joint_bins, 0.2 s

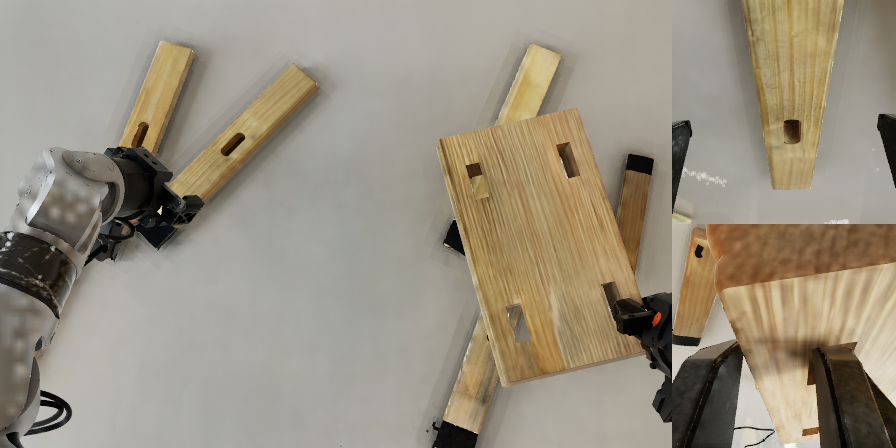R joints -114 -108 131 -16 -72 -41 -1, 251 -263 116, 46 17 -87, -14 98 12, 21. L joints -79 45 -89 40 112 -42 36, 392 142 68, 30 -32 -90, 70 71 -2, 56. Camera 91 0 948, 28 -1 -96, -4 -100 0

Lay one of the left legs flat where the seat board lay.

128 128 128 135 122 127 118 0 125 129 121 126 121 131 125 184
